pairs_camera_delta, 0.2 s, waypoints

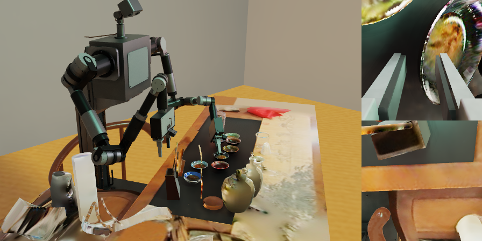R -67 118 1571, 3 94 35, -33 34 -88, 82. L 202 162 2023, 10 92 -39, 11 -40 -91, 18. Camera 876, 0 -94 -34

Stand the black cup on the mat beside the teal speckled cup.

R: position x=+0 y=+0 z=+0 rotation rx=-0.1 ry=+0.0 rz=+0.0 | L: position x=+1 y=+0 z=-2 rotation rx=-0.1 ry=-0.5 rz=-0.2 grip=-18
